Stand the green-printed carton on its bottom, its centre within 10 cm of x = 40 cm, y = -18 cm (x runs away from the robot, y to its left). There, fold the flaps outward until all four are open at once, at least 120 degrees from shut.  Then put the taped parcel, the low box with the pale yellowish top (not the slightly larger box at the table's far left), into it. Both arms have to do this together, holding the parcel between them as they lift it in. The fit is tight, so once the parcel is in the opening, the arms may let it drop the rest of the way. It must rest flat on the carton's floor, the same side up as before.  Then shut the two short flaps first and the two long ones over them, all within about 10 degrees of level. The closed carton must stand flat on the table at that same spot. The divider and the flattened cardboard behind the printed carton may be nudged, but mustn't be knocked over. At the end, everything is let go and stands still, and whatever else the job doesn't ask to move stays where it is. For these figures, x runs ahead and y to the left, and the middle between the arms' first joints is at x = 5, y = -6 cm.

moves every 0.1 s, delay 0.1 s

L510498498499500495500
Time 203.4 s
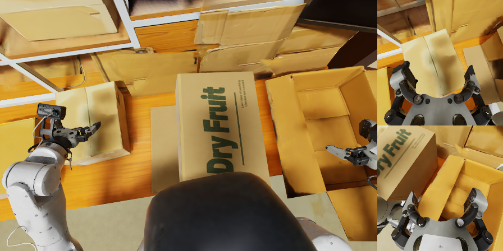C574 R610644288453558567583503556121e630643174 L410674307506559580599506488121e405682193

L519496497498501490500
L532493496497502484500e491492501
L539491494496502479500e489490499
L550492491494503474500
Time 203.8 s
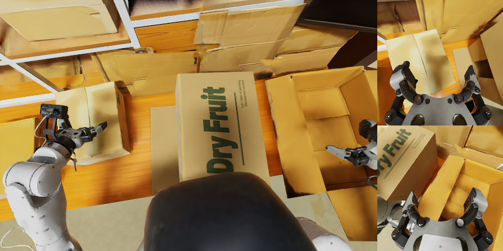C574 R610644288453558567583503556121e630643174 L422671304521560577598482487121e405682194

L560491490493503469500
L566491490494504467500e512510504
L566492490494504467500e514511497
L564499488492504468500
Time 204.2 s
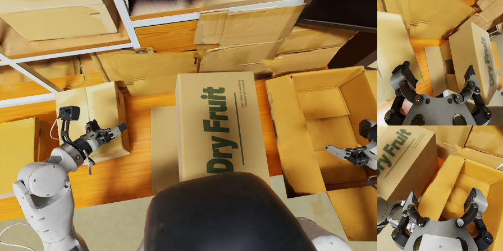C574 R610644288453558567583503556121e630643174 L445667300548553570581443487121e408685195

L565500488493504467500
L565504488493503466500e545524484
L565509488492503466500e551521477
L558522489493503471500
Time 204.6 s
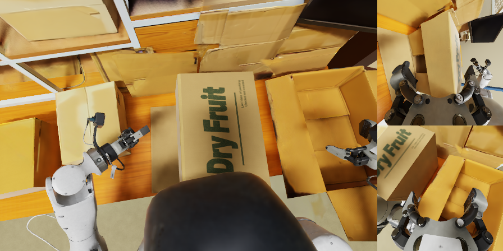C574 R610644288453558567583503556121e630643174 L471667295571532562546411493121e423693191

L553529490494503474500
L537543493495502485500
L525552496497501495500
L512543499
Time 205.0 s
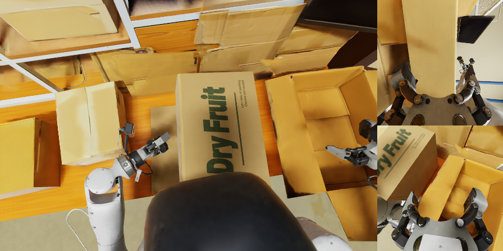C574 R610644288453558567583503556121e630643174 L488679291580514558520402497121e440697180

L506530499
L502514500
L501506500
hold
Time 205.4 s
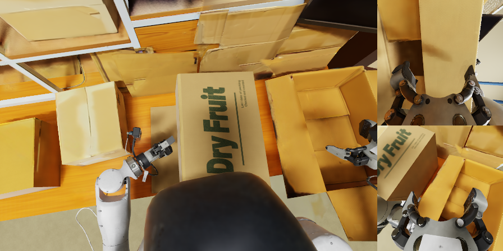C574 R610644288453558567583503556121e630643174 L491689291580515558519402499121e443697177

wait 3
L504501502501500495500
L509501503501500489500
L515500506501500479500
L519498509502500472500
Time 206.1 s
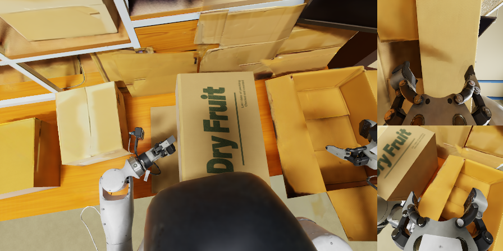C574 R610644288453558567583503556121e630643174 L493689292581504558507400497121e446697177

L515499507501500478500
L510498505500501486500
L504496502500501493500
L502497501
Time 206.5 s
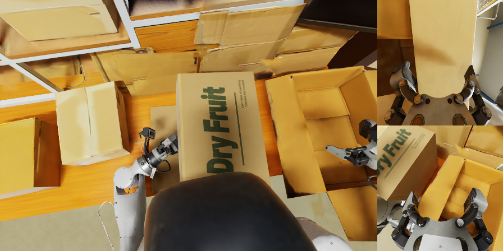C574 R610644288453558567583503556121e630643174 L498688294580482558481402496121e455698179

L500493500
L500490500
L497489499
L494491499
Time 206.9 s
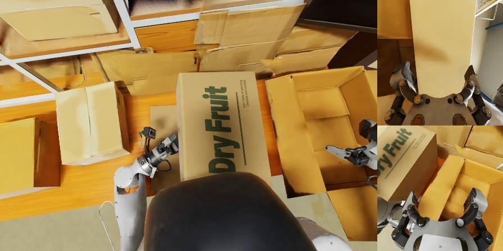C574 R610644288453558567583503556121e630643174 L498686294580482558480402497121e455698179

L489494499500500502500
L486496499500500504500
L479493498501500507500
L475490497500500510500
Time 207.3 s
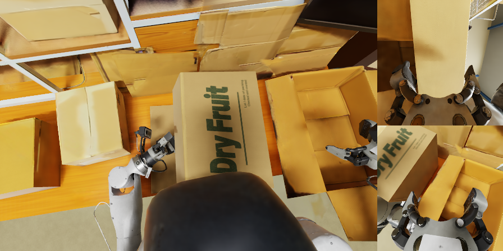C574 R610644288453558567583503556121e630643174 L493684294580485558484401497121e452698179

L472484497500500513500
L471480497500500515500
L470472497500500512500
L471467497501500509500
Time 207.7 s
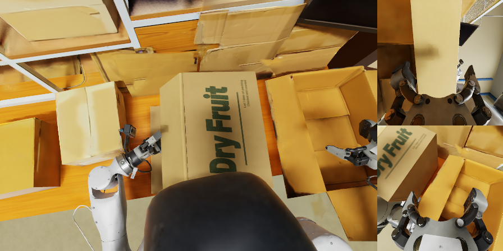C574 R610644288453558567583503556121e630643174 L482679293581500558501400499121e442697181

L474470496501502508478
L477476496501503508478
L484478498500507508460
L489478500499510508471
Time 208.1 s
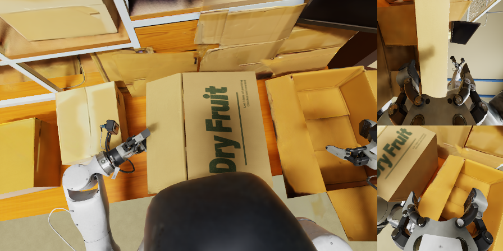C574 R610644288453558567583503556121e630643174 L473669292583510555512401499096e431696186

L495477503499511508460
L501478504499510508471e455479530
L507480503499507508461e461479522
L509486502499504508474
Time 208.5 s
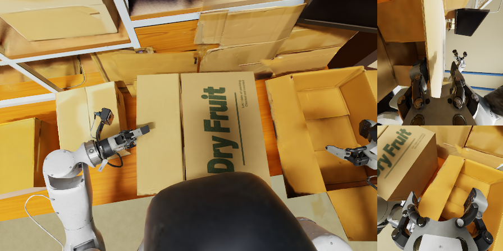C574 R610644288453558567583503556121e630643174 L472660293588520543522403499047e417690198

L507490500500503504460
L503494500500501501471e488492502
L501498500500500500485e491494498
L500500499
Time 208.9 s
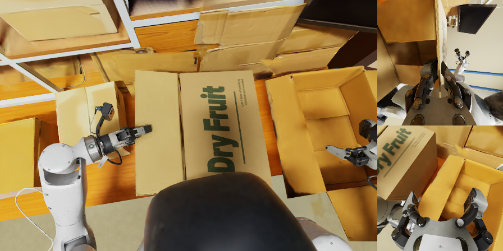C574 R610644288453558567583503556121e630643174 L473657293588524540527404499003e410686202

hold
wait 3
R502492500 L505494500
R503484501 L511488501
R506476502 L523477503
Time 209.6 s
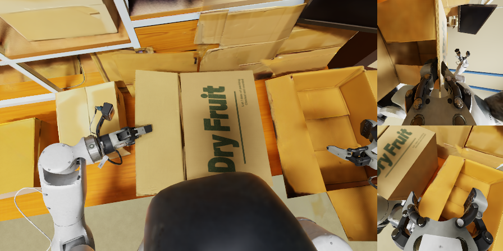C574 R611642288453558567583503556121e630642174 L474656293588525541528404499003e410686203

R506472502e506480506 L531470505
R505479502e503479501 L534465505501501502498e499491537
R503490501 L532463505501500504498e497485542
R501496501 L526458504501499510498
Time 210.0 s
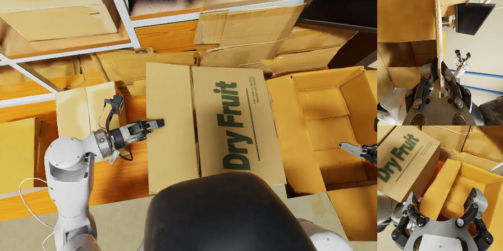C574 R613633288453557567583503556121e632637176 L487644295587528541530405502003e407678216

R500498501 L520455504501498515498
Re497489495 L504455503501497520498
Re496487493 L492455505499496522498e451370511
R502501499 L482458508500495523498e472374499
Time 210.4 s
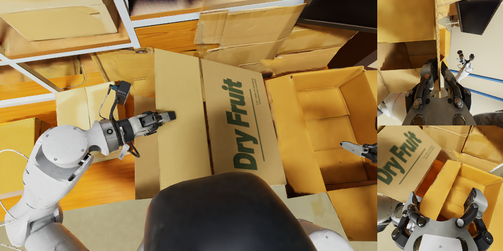C574 R612633288453557567583503556121e632635176 L493630295581543541546411503003e394653228

L478460509500495524498e489379490
L480470509499495523498e501395486
L482478509499496522498e509409487
Re497490495 L496489509500497515498e512439494
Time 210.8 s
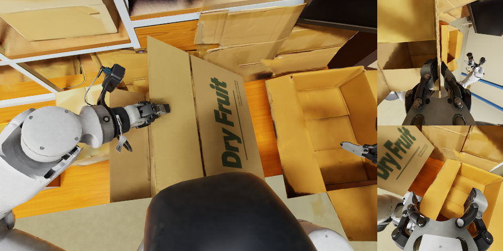C574 R613633288453558567583503556121e631633175 L489622297566563541567426506003e388618228

Re497490495 L511499509502497507498e512468504
L522504507
L526505504
L533507506
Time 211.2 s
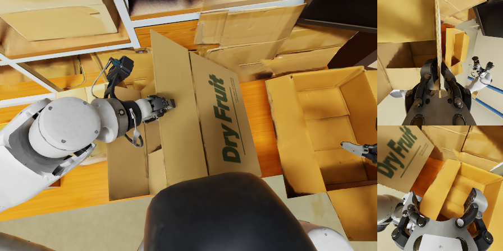C574 R613633288453558567583503556121e631631174 L494621299559568543573432507003e393604230

L538509508e522483523
L543513509e527481525
L545515510
L546519510
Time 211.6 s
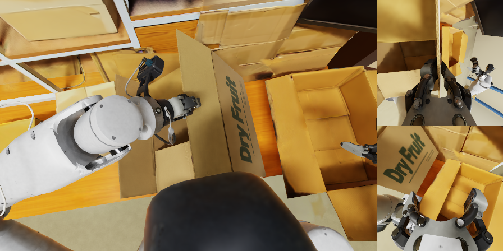C574 R613633288453558567583503556121e630631174 L512624301560568543572431507003e402599239

Re498494497 L545523511
Re498494497 L543527510e536488523
L542530510e538487519
L538533509499499503498
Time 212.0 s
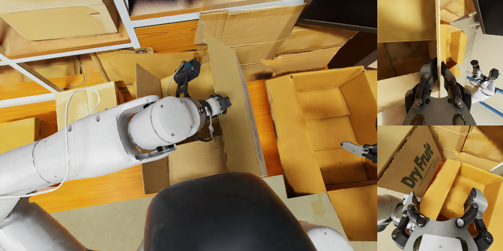C574 R613633288453558567583503556121e630629173 L532632304561567543572431507003e416596250

L536536509499500503498
L527533508499500503498
L520529506e524500510
L515523504e519497506
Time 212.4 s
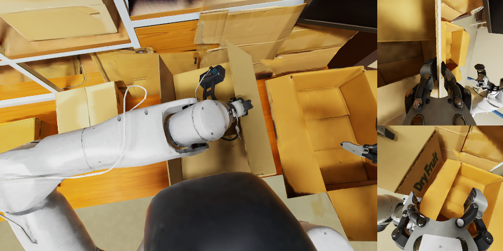C574 R613633288453558567583503556121e630629173 L547643307560568543572431507004e430596257

L512519504
L511517504
L512516503
L510514503
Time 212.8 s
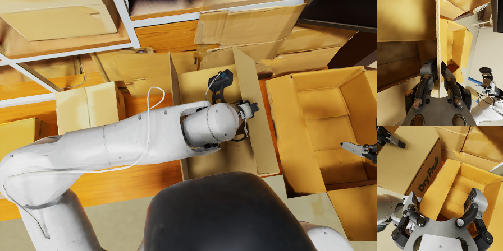C574 R613633288453558567583503556121e630629173 L553650307559569543573432507003e437597259

L507512503
L503507502
L500503502
L499501502
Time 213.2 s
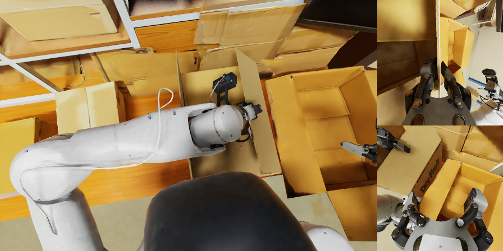C574 R613633288453558567583503556121e630629173 L555653307559569542574433507003e439598260

L499500502
L499500502
hold
hold
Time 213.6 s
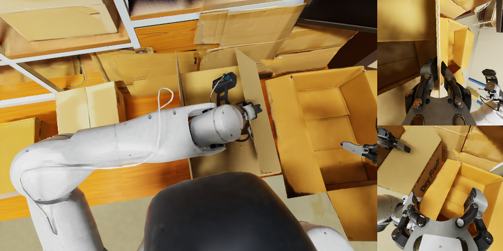C574 R613633288453558567583503556121e630629173 L555653308559569543574433507003e439598260

hold
L500500500500500500540
L500500500500500500540
L500500500501500500540
L500500500501500500529
L501500499500500500517
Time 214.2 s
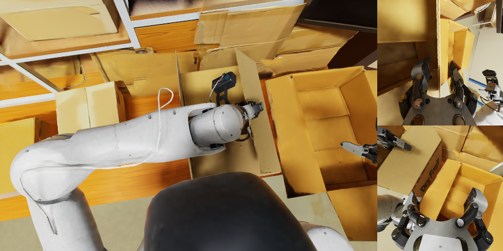C574 R613633288453558567583503556121e630629173 L554653308558569543574433507053e439598260

L501500499500500500507
L501500499
L500499500
L500500499
L501500499
L502495500
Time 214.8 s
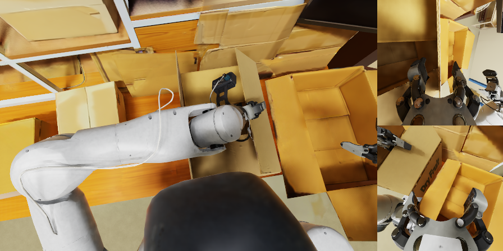C574 R613633288453558567583503556121e630629173 L554653308558569543574433507060e439598260

L504491501500501499500
L508482501500502499500
L511476502499502499500
L516472502500502498500
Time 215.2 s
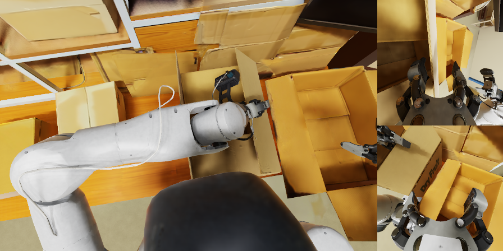C574 R613633288453558567583503556121e630629173 L557649308559569542574433506060e441597260

L519474503500502497500
L535477504501501495500
L549479508501500494500e540499503
L559492506501500493500e549509505
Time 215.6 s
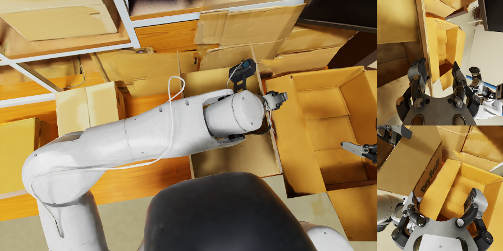C574 R613633288453558567583503556121e630629173 L568639310564565541570429505060e449596260

L561503507501500492500
L557522506500500493500
L552533506500500494500
L535536505
